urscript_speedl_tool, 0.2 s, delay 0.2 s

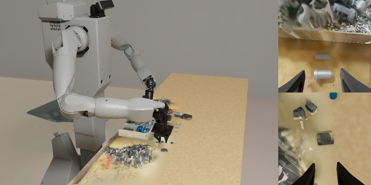R 129 791 1420, 10 95 30, 93 1 -36, 32. L 54 844 1902, -13 85 -51, -97 1 26, 51. Camera 874, 0 34 94, 100 0 0

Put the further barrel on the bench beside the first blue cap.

speedl(in_tool([0.000, 0.000, 0.000, 0.00, 0.00, 0.00]), a=5) # right
rq_move(162) # right
speedl(in_tool([-0.017, -0.002, 0.026, 0.00, 0.00, 0.00]), a=5) # left
rq_move(109) # left
